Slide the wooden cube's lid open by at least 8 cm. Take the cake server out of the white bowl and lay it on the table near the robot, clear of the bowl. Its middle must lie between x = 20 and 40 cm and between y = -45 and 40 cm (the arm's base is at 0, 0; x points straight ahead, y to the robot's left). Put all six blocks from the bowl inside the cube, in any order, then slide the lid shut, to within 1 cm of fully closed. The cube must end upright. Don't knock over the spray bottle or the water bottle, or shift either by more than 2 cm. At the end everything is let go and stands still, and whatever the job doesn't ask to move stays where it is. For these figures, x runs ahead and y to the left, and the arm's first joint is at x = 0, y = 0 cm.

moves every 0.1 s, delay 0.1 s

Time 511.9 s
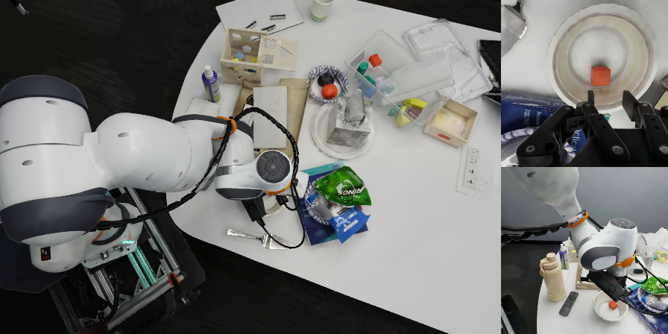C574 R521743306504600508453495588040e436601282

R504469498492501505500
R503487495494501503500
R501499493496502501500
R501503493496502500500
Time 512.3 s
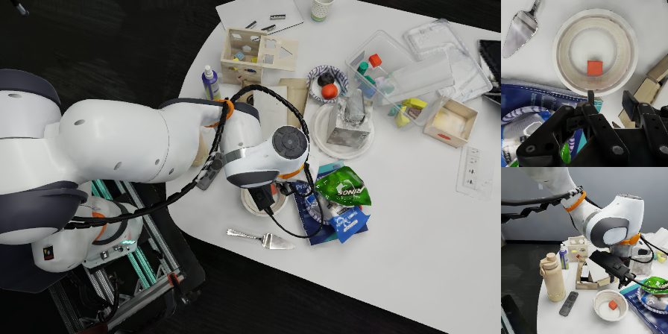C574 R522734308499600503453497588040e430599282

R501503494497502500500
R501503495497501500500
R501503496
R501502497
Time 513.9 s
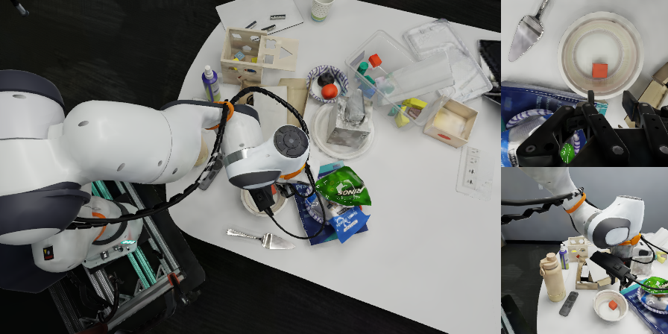C574 R523736306501600501454500589040e432599282

R488546498509502490500
R487543498509502491500
R489541498507501492500
R493537499505501493500
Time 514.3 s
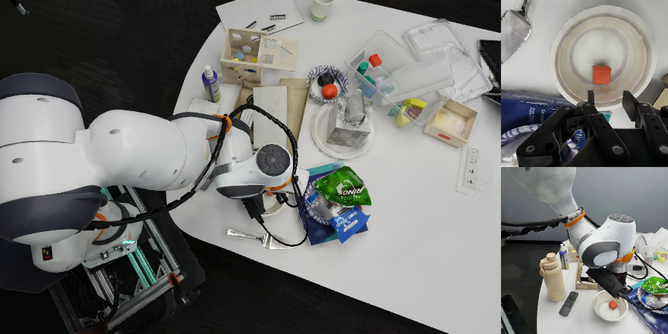C574 R521749305508599508456497590040e438602282

R496528501504500494500
R498525502503500496500
R499522502502500497500
R501519501
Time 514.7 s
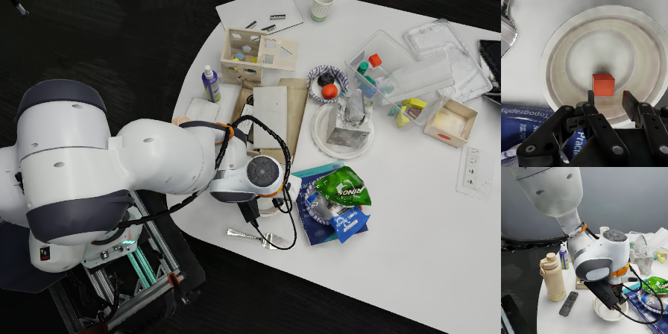C574 R520758305511599510456495590040e444605282

R502514501
R503512501
R504510502
R504509502
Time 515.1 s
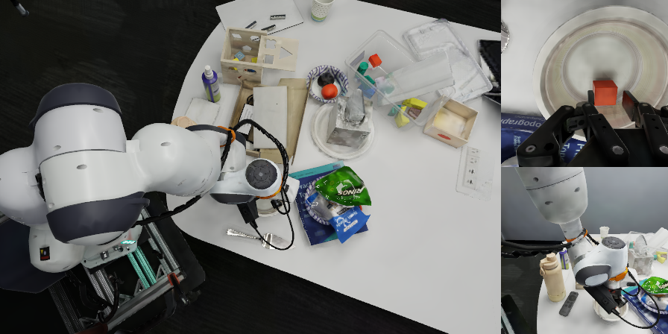C574 R520762306511599511457495590040e448608282

R504509502
R504510502
R504509502
R503506501
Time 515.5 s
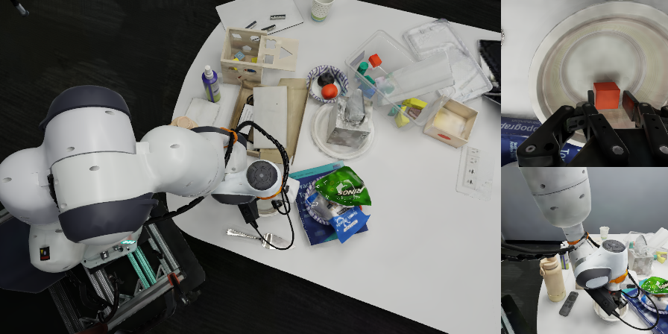C574 R520765306511599511457495590040e450609282

R503503501
R502501501
R502499501
hold
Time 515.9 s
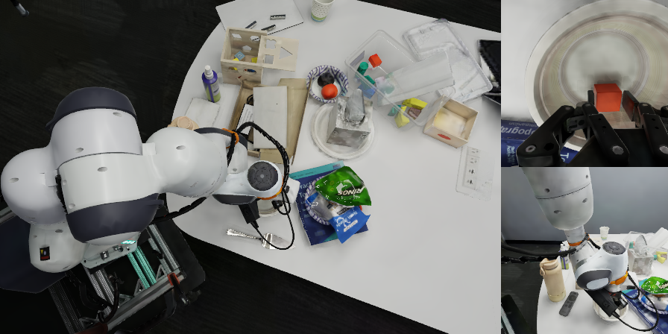C574 R521766306512599511457495590040e452610283

hold
hold
R498500500
R497500499
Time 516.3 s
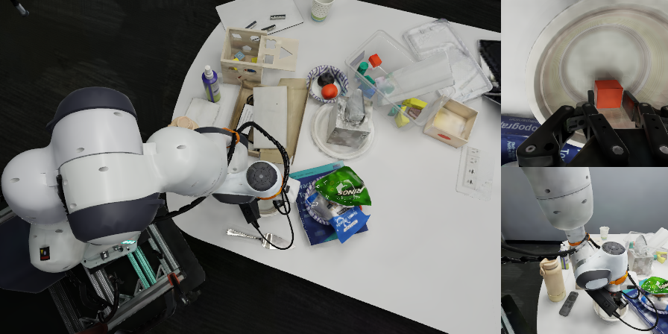C574 R522766306513598512456495590040e452611283

R497500499
R497500499
R498500499
hold
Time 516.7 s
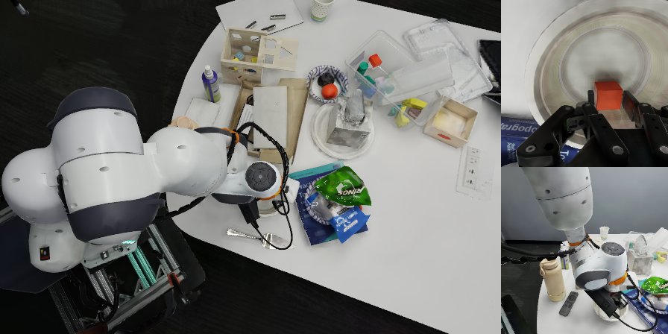C574 R521766306513598512456495590040e452611283

hold
hold
hold
R500499500500500500460
R500499500500500500460
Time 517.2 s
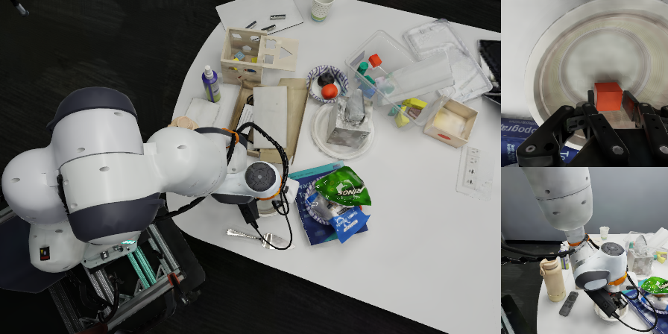C574 R521766306513598511456495590037e452611283

R500499500500500500463
R500499500500500500472
R500499500500500500472
R500499500500500500472
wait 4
R499484499
R498470498
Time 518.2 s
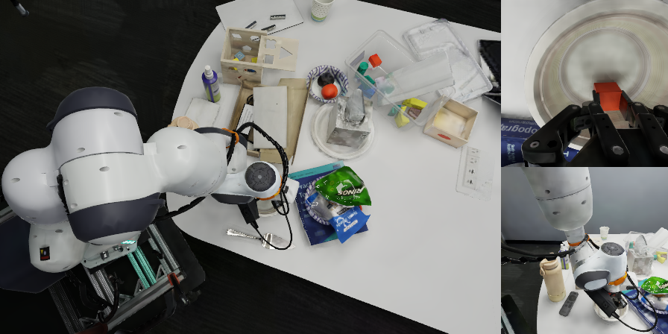C574 R521766306514598511456496590028e450609283

R495452497
R491439496
R487432504499500503490
R484430513497500504490
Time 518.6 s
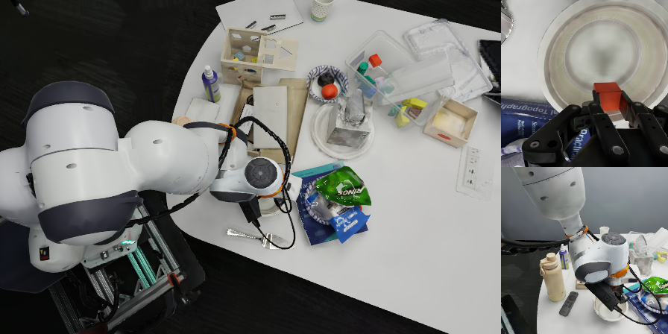C574 R522753307515598512455496589028e441604282

R483442526496500506490
R483455534495500506490
R484467538494500507490
R491480527495501506490
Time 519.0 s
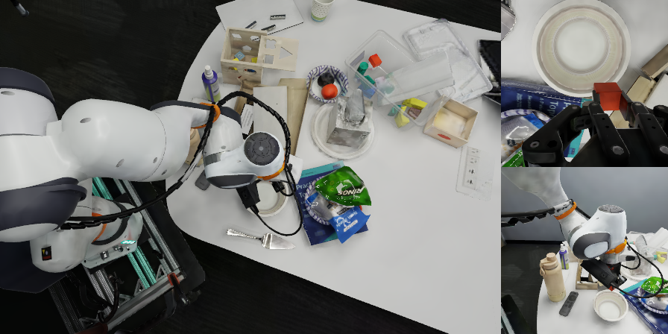C574 R518737316511599510454496589028e428598283

R495483528495501506490
R498483529494501506490
R498480535494500506490
R500483528495501505490
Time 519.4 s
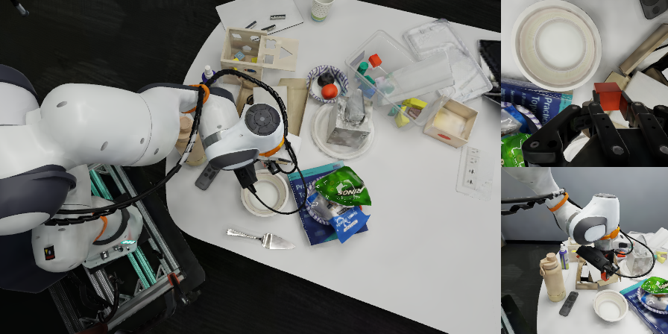C574 R515732326506600506454497589028e425597285

R500485531495501504490
R499487532495501504490
R499487538495500504490
R501491530495500504490
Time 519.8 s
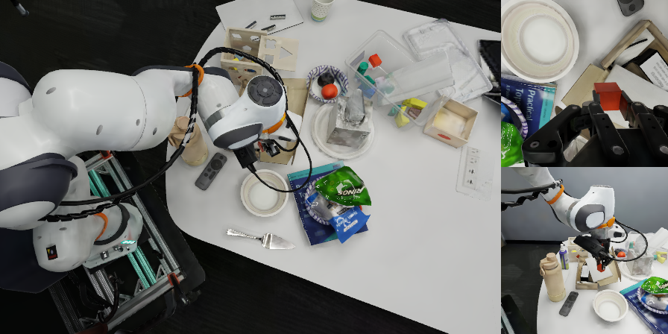C574 R513727337503600505453497588028e424597287

R502495533496501503490
R503498535496501503490
R502500541496501503490
R503501533496501503490
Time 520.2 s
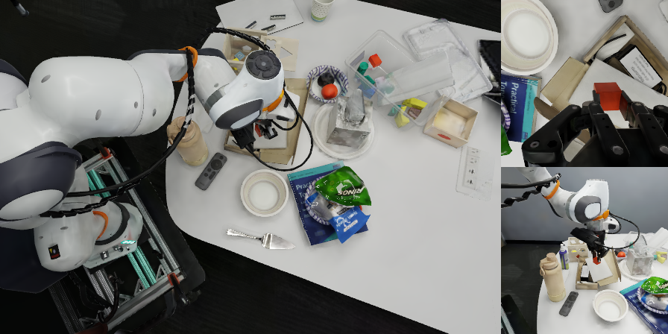C574 R511725347502600504452498588028e425598289

R503503535496501503490
R504503537496501502490
R503504542496500502490
R504504534497501501490
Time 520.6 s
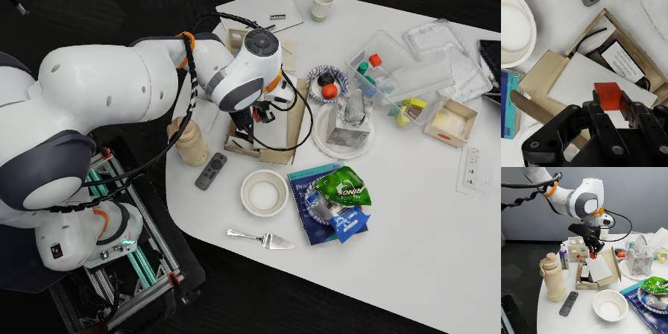C574 R509724359501600503451498587028e428599292

R504504536497501501490
R504504537497501501490
R503504542496501501490
R504504534496501502490
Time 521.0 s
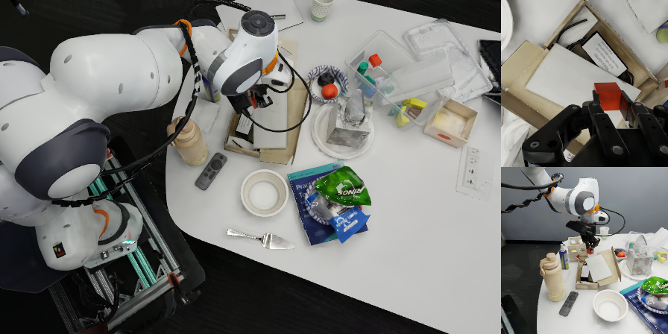C574 R508724370501600503450498587028e432601295

R504505536496501502490
R505505538496501501490
R505505543497501501490
R505505534497501501490
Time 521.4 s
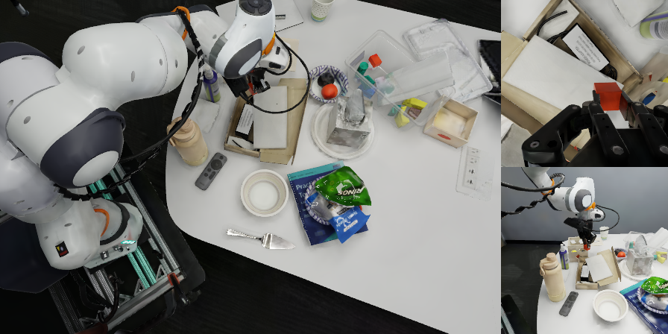C574 R506723382500600503449497586028e435604299

R505506536496501501490e518518525
R506506538496501501490e518520527
R505506544496501500490
R506506534496501500490
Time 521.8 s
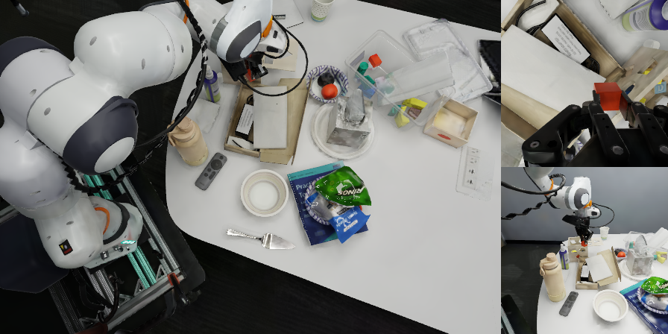C574 R504723393499600504448496585028e438607304

R507507535496502500490
R508507536495502500490
R508507541495502500490
R509508533495501499490
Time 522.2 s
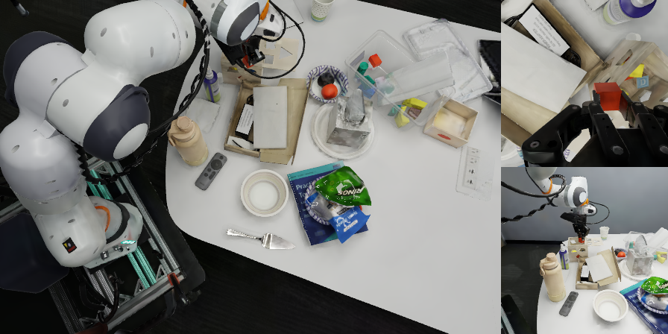C574 R502722405499600504447496585028e440611310

R508509534496501499490
R509509532496502499490
R509508532496502499490
R509508529495502499490
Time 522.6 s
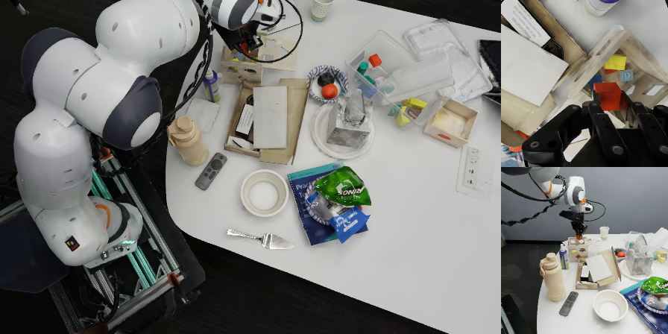C574 R500722415499600504446496584028e443616315

R510509523495502499490
R511509518495502499490
R512510514495503499490
R512509511495503499490
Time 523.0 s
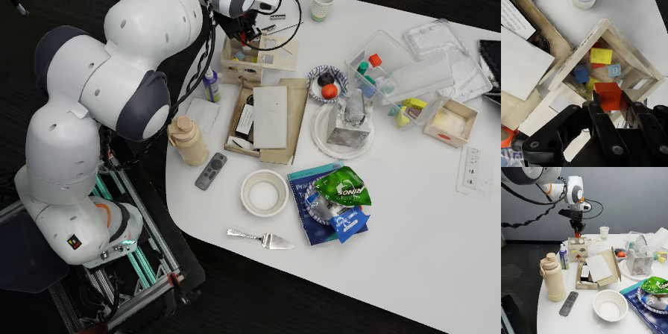C574 R500722422498600504445496584028e444620320

R511509509496503498490
R510509508496502498490
R510509507495502498490
R510509507495502498490
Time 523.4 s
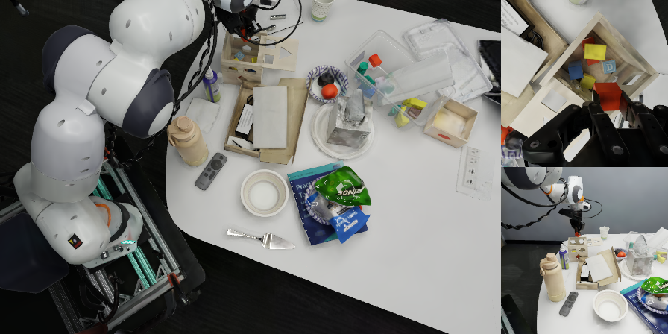C574 R500722426498600504445495583028e445622322

R510509505495503498490
R511509502495503498490
R511510499495503498490
R511509497495503498490
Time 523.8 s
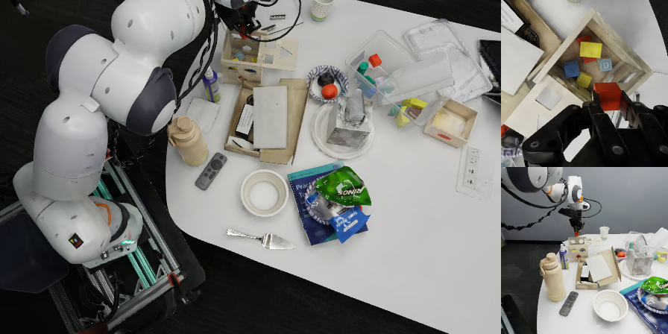C574 R499722428498600504445495583028e445624323

R511509496495503498490
R510509496495503498490
R509508498497502498490
R506506500
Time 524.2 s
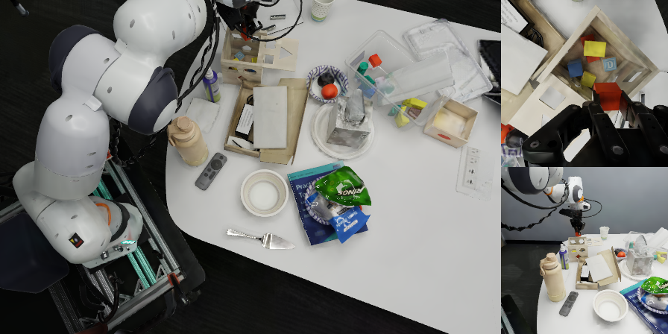C574 R501724427499600501446499584028e446625324

R503503500
hold
R499498500
R499498499
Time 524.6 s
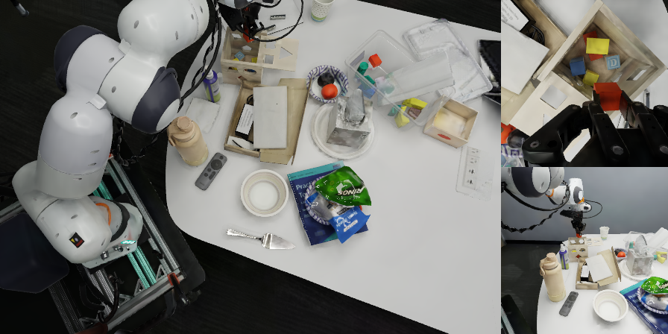C574 R502725427500600500447500585028e446627325

R499498499
R499499498
R499499498
R499499498
R499499498
R499499498
R499499498
R492511493504500503490
R486523488509501506490
R484536490510501507490
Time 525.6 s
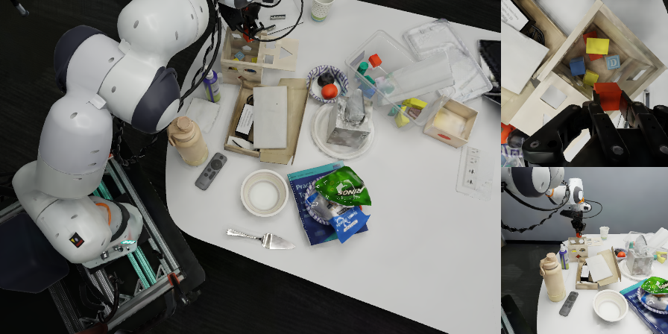C574 R502727427499600502447498585028e447627325

R484544492510500507490
R487536496508499505490
R488536503506499503490
R489535509505499503490
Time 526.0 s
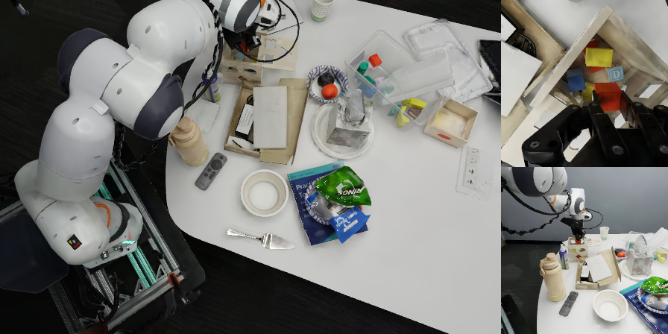C574 R499738424495600506448492585028e449627323

R491534511505499502490
R494533511504500502490
R496530509504500501490
R498525508504500501490
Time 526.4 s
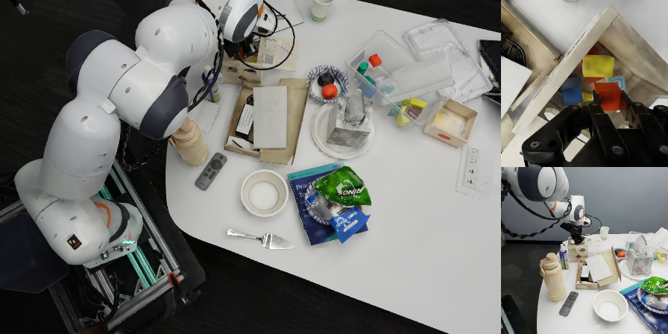C574 R497747424493599507448490585028e450630324

R500521507503500500490
R501516506503500500490
R502514506
R502513506503500499490
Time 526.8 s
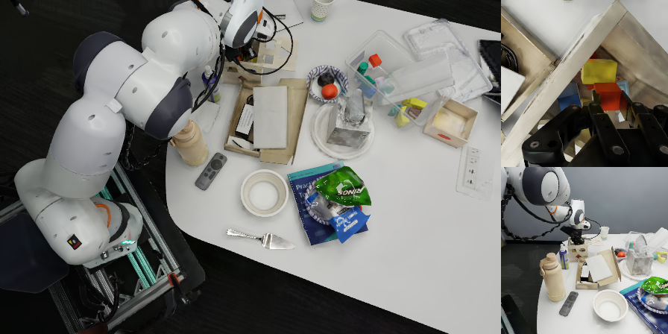C574 R496751425493599508448489585028e451632325

R501516506
R500519506
R499520505
R498520504
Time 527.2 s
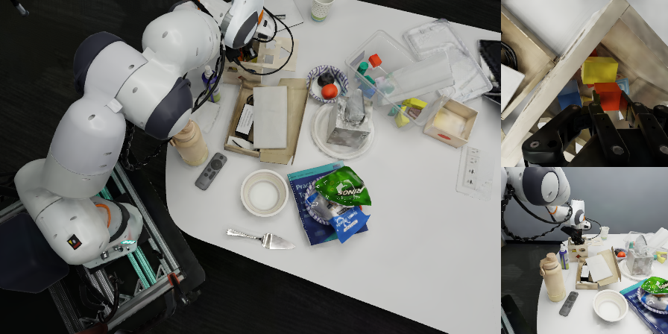C574 R497751425493599509449489585028e451632325

R497520504
R497520504501499500514
R496520503501499500508
R496520503501499500508
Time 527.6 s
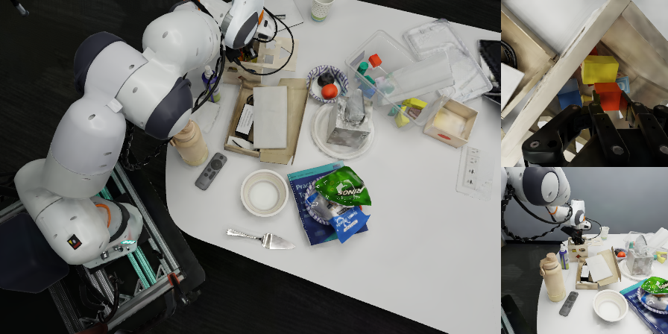C574 R497752425493599509449489585035e452633326

R498517504
R501509504
R503502502
R504496501
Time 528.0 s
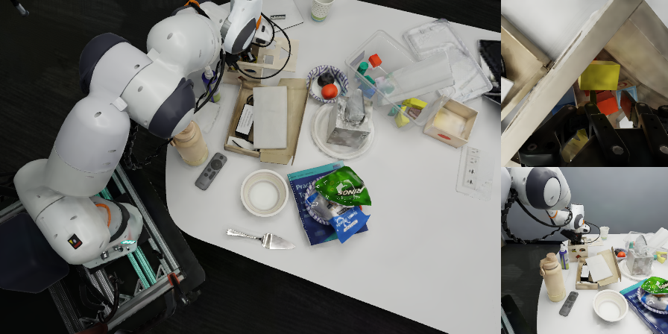C574 R496758426493599510448488585036e452635327

R503494502
R502494501
R501494501
R500495500
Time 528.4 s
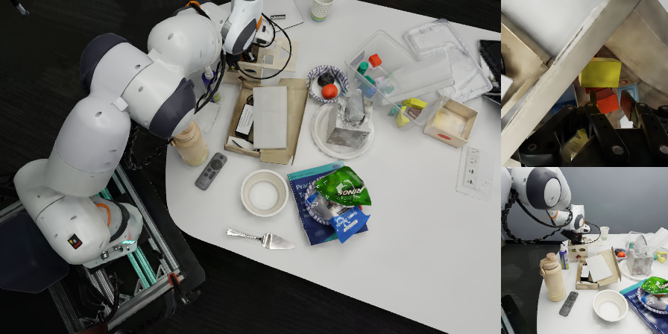C574 R497757426494599510448488585036e452635327

R499496499
R499497498
R498499498
R498500498
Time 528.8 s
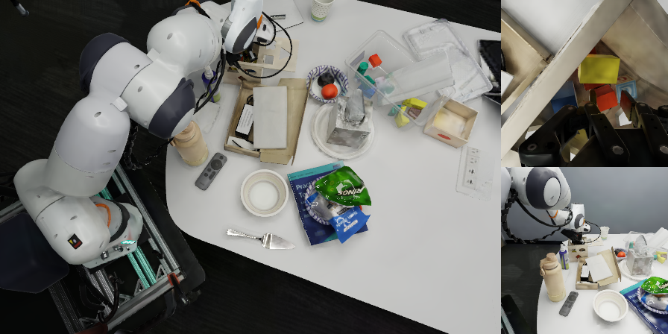C574 R497756427494599511448488584036e452635327

R498500498
R498500498
R498500498
R498500498
R498500498
R498500498
hold
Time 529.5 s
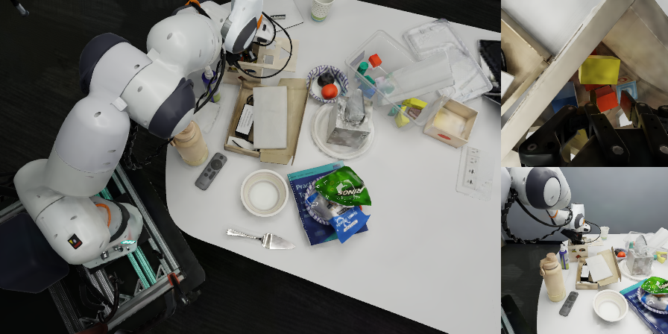C574 R497756426494599510448488584036e452634327

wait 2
R500485500
R501470500
R502448498
R503432495
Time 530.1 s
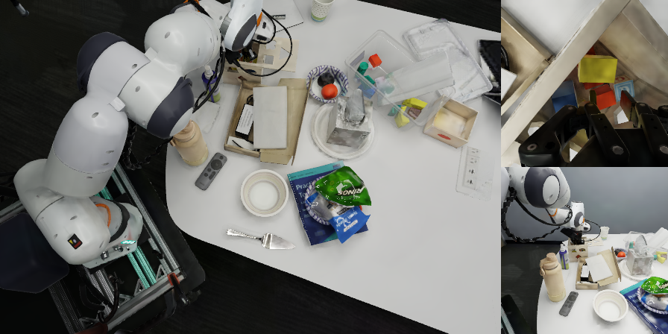C574 R497751427494599510447489584036e451631325

R513430491501505501500
R521434488501509501500
R533457487501514500464
R540479490500518500464
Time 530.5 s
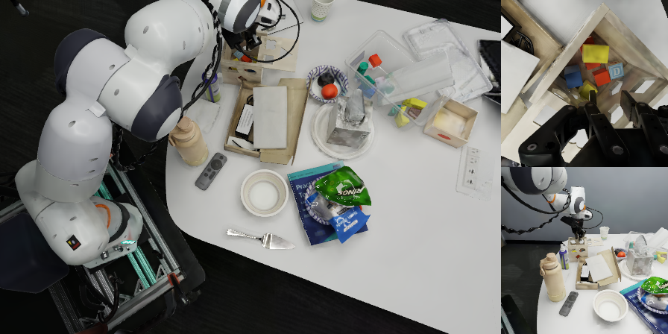C574 R502730423497599509451490587032e448624321

R540496495500519500468
R543505500501520500478
R546507504502521500488
R544507507502520500500
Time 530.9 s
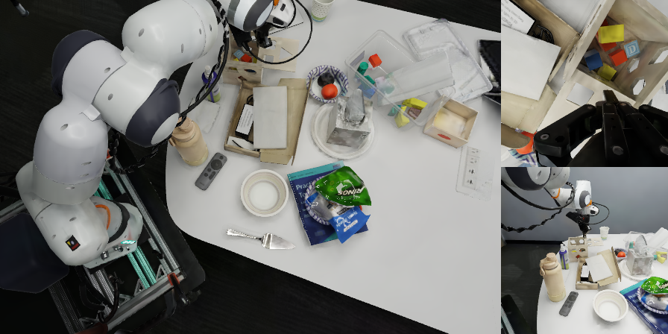C574 R514727418501600509467492594000e449623319

R547507508502520500500
R549507508502521500500
R546507509502519499500
R545508510502519499500
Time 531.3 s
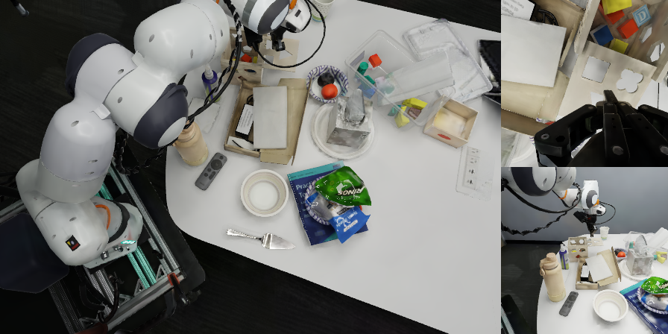C574 R527727416504600508484492598000e452627320

R542508511503518499500
R538508511503517499500
R534508511502514499500
R524508512502511500500
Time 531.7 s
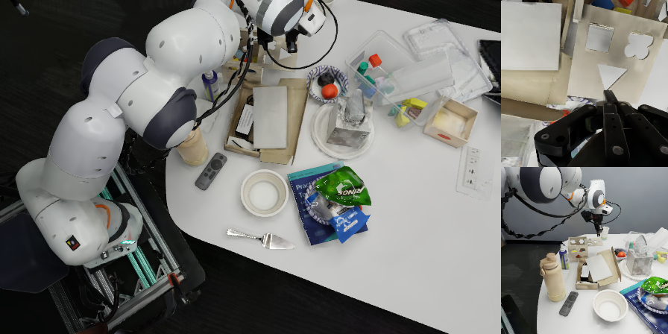C574 R538727414508599509499491600000e455632322

R520508512502509500500
R517508512502508500500
R517508511502508500500
R516508511502507500500
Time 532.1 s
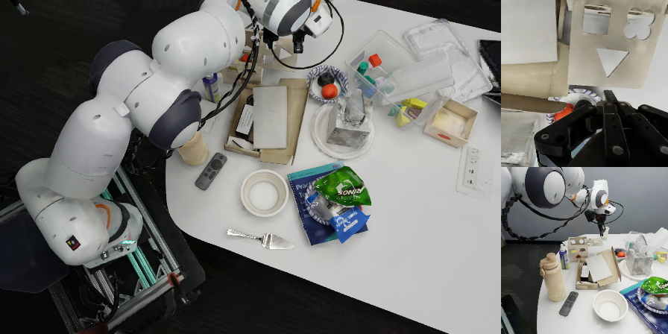C574 R542727414509599508505491599000e456635323

R515508511502507500500
R514508510502507500500
R514508510502507501500
R512508510502506501500
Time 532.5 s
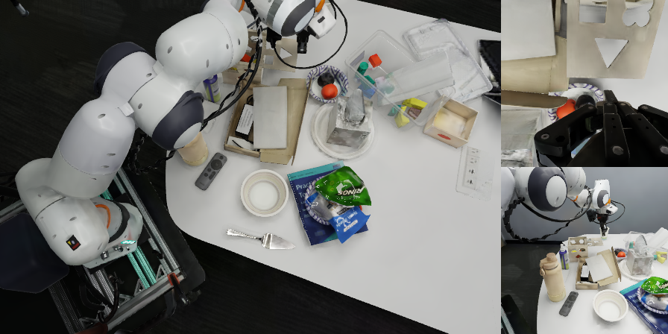C574 R546727414510599508510491599000e457637323

R509508511502504501500
R506509511502503501500
R504509511502503501500
R503508511502503501500
